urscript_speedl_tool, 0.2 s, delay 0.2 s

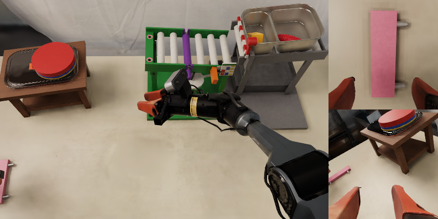R -49 630 401, -92 29 27, 36 36 86, 37. L -503 770 223, -2 99 15, 99 0 12, 62. Camera 849, 0 86 51, 100 0 0

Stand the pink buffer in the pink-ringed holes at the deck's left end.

speedl(in_tool([0.000, 0.003, 0.001, -0.02, 0.00, 0.02]), a=5) # right
rq_move(161) # right
speedl(in_tool([0.002, -0.001, -0.001, -0.01, 0.02, -0.02]), a=5) # left
rq_move(99) # left
